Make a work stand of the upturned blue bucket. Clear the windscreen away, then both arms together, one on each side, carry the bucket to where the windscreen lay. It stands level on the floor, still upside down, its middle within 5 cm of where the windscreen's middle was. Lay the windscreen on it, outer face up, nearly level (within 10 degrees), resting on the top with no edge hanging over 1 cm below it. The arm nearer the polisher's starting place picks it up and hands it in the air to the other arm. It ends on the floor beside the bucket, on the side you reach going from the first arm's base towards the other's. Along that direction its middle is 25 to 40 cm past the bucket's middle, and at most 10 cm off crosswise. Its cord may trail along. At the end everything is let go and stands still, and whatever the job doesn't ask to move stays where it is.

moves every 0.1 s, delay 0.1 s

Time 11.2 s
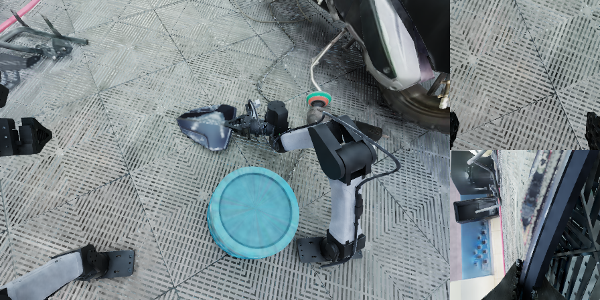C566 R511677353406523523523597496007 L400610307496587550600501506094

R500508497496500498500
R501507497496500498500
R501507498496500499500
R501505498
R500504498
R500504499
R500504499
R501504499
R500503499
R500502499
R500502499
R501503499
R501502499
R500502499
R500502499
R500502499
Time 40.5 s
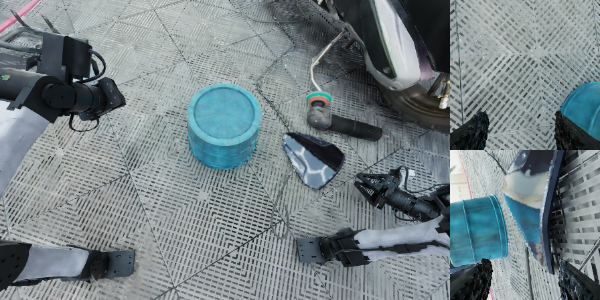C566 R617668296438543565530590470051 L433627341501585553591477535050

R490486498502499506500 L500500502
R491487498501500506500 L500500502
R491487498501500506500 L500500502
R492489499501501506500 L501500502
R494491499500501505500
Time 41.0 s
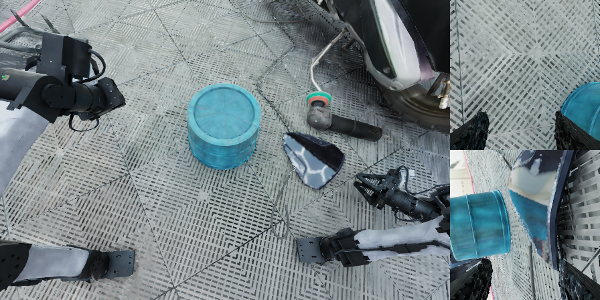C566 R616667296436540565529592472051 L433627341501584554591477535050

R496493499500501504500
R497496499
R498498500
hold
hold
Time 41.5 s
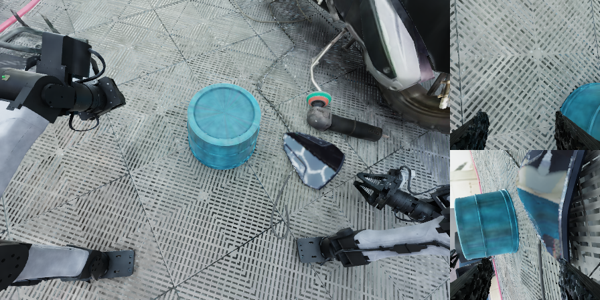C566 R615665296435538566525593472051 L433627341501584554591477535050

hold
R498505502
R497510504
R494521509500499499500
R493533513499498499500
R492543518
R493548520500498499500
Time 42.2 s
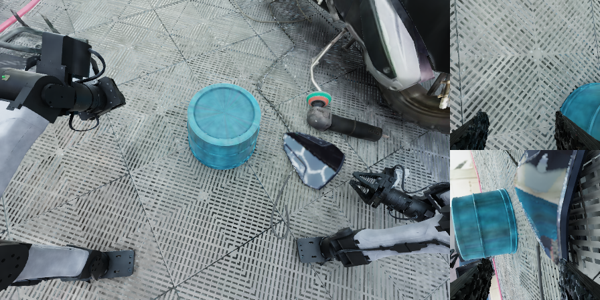C566 R613668298434537565525593472051 L433627341501584554591477535050

R492543522
R491535524501500497500
R488524525501501497500
R487518526501502497500
R488512525502503497500
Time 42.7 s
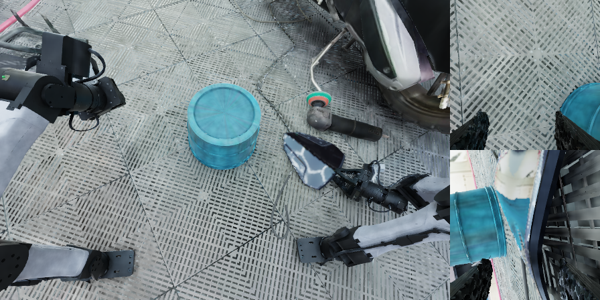C566 R604681305430538561524592470051 L433627341501584554591477535050

R491507527504504496500
R497503525505504495500
R500502522505503496500
R505501517505503496500
R506501513505502496500
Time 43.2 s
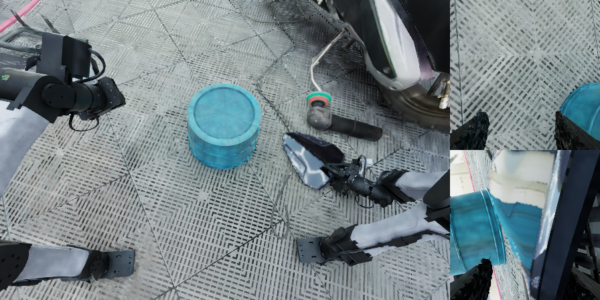C566 R600683310431539562524592469051 L433627341501584554591477535050

R505499510505501497494
R504498508506501498494
R503495508509500501488
R503492508511500503488
R503492507512500504488
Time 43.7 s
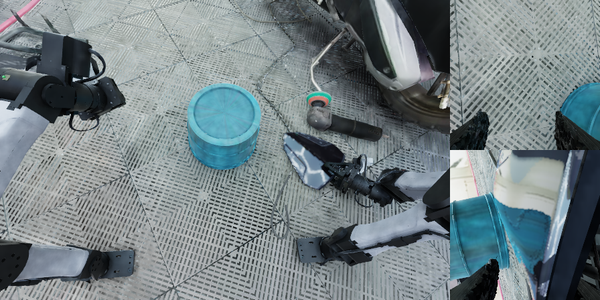C566 R600681311431535564522593472035 L433627341501584554591477535050

R503492506511500505488
R504494506509500504488
R504495506507500502488
R504497505506500501488
R504499505504501500490
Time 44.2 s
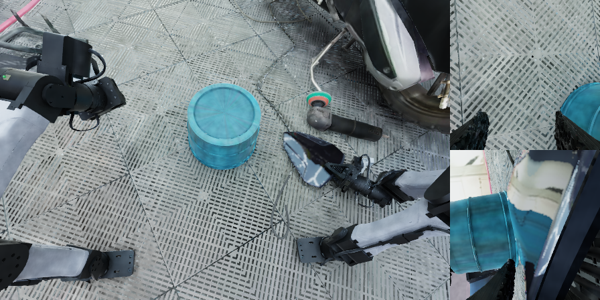C566 R600679312429528565517596478013 L433627341501584554591477535050

R504500505504501500492
R504502504503501500494
R504506502500500498495
R504508501499499496495
R504508501499499496495
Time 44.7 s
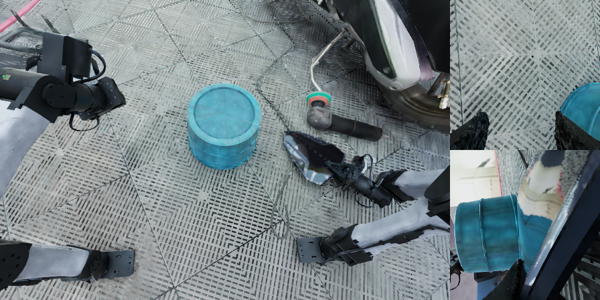C566 R600677313430522568513598483006 L433627341501584554591477535050

R503508500498499496495
R502507499498499496504
R501506499498500497500
R501506499498500497500
R500505498498499497500
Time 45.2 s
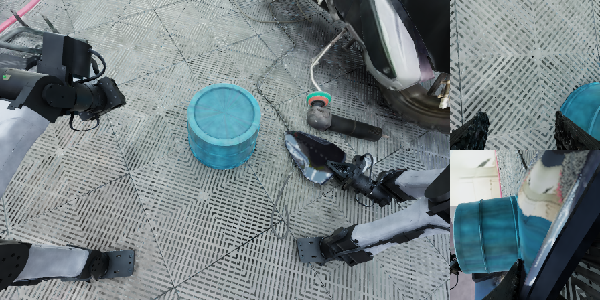C566 R601677314430522568515598484006 L433627341501584554591477535050

R499505497498499498500
R499505497497499498500
R499504497497499499500
R499504497497499499500
R499504497
R499504497
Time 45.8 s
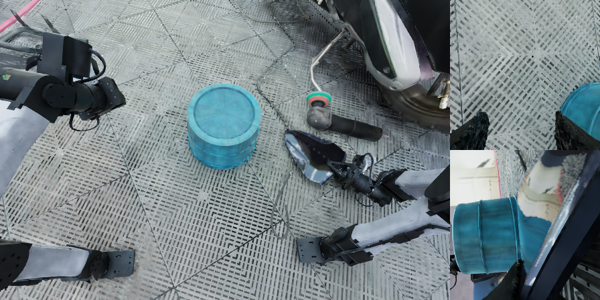C566 R601677314430522568515598484006 L433627341501584554591477535050

R499504497
R499504497
R499504497
R499503498
R499503498
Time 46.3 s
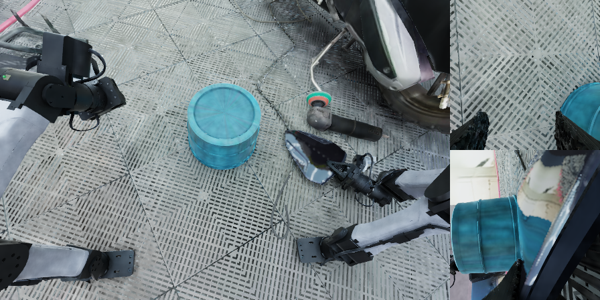C566 R601678314430522568516597485006 L433627341501584554591477535050

R499503498
R499497498499500501500
R498492498
R498478498502500504500
R498464498505500506500
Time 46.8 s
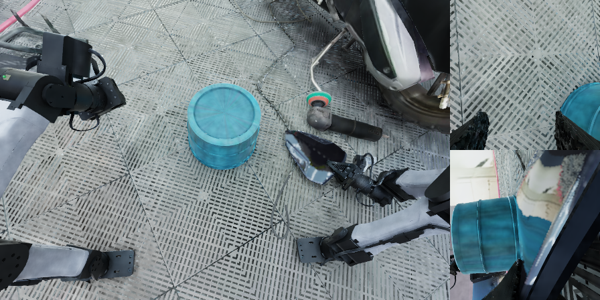C566 R601677313430523567515597483006 L433627341501584554591477535050

R497447499507500507500
R495431501510501509500
R494415504511502510500
R496403509513505512500
R499406514516509512500
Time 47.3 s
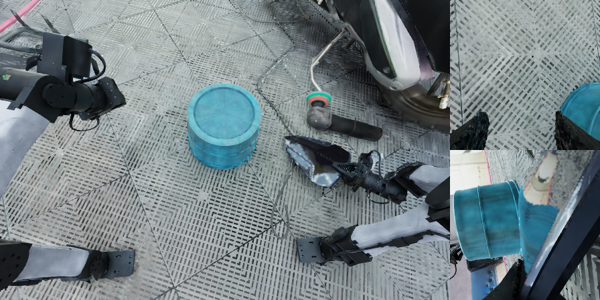C566 R601665309424530558521595477006 L433627341501584554591477535050

R500416516516511513500
R500436516515512514500
R502450518515512513500
R504457519516512512500
R505459521517513510500
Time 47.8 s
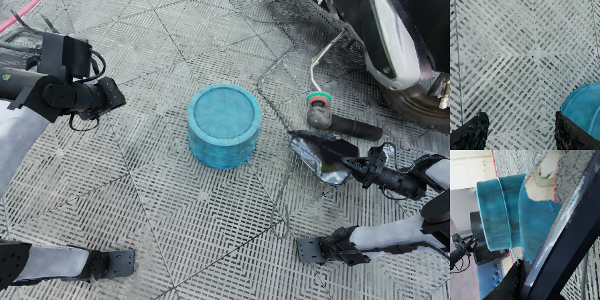C566 R599655308423529557518595476006 L433627341501584554591477535050

R506459522518513510500
R507460522518513510500
R507462522518513510500
R507465522517513510500
R507469521515513510500
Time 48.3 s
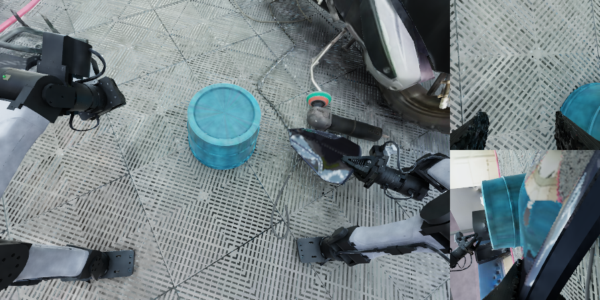C566 R599651308423527558518596480006 L433627341501584554591477535050

R507473519513512510500
R508477517511511510500
R507481515509510509500
R507484514508509508500
R506487512507507506500
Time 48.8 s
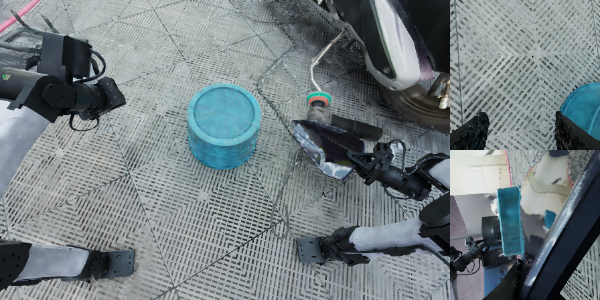C566 R600647311426520564513598485006 L433627341501584554591477535050

R505490510505506505500
R504492507504505504500
R503495506503503503500
R502498504503502501500
R501500502
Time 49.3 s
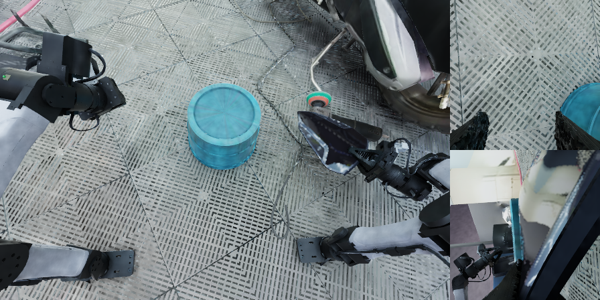C566 R601644313429513569507599489006 L433627341501584554591477535050

hold
R500502500
R500502499
R500502499
R500502499
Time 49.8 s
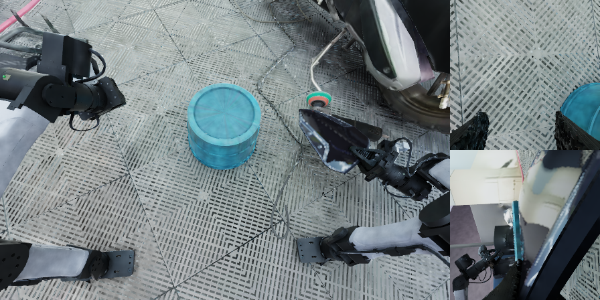C566 R601644313429512569508599490006 L433627341501584554591477535050

R500502499
R500502499
R500502499
R500502499
R495496505
R491490510
R480476523
R473463533
